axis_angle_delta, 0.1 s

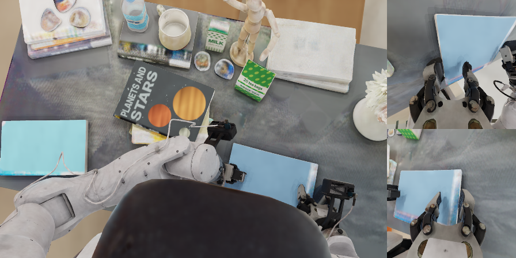R 236 -292 42, 71 20 -68, 3 -96 -26, 44. L 234 -90 37, -1 -48 -88, -2 -88 48, 45. Camera 185 7 1025, 15 3 -99, 19 -98 0

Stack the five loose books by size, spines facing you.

right position: 0.1 1.1 0.1; rotation: 0.70 -0.34 0.62 1.3; gripper: 4.3
left position: -0.5 -0.5 0.5; rotation: -0.90 0.24 -0.37 1.2; gripper: 4.2
